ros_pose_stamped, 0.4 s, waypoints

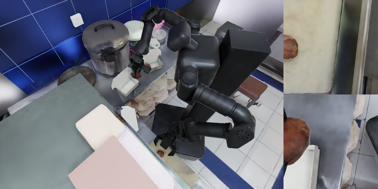R 367 -135 138, 8 -17 -98, 39 91 -13, 54. L 47 464 111, 21 44 -87, 90 -43 1, 95. Camera 121 708 1194, 12 -52 -84, -97 -23 0
right_pose: {position: {x: 0.3673, y: -0.1351, z: 0.1380}, orientation: {x: 0.193, y: 0.977, z: -0.075, w: 0.053}}
right_gripper: {position: 0.0543}
left_pose: {position: {x: 0.0465, y: 0.4640, z: 0.1110}, orientation: {x: -0.817, y: -0.519, z: -0.214, w: 0.133}}
left_gripper: {position: 0.0946}

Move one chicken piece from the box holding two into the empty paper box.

right_pose: {position: {x: 0.4025, y: -0.0869, z: 0.1246}, orientation: {x: 0.096, y: 0.991, z: -0.070, w: 0.061}}
right_gripper: {position: 0.0467}
left_pose: {position: {x: 0.0463, y: 0.4640, z: 0.1110}, orientation: {x: -0.817, y: -0.519, z: -0.213, w: 0.133}}
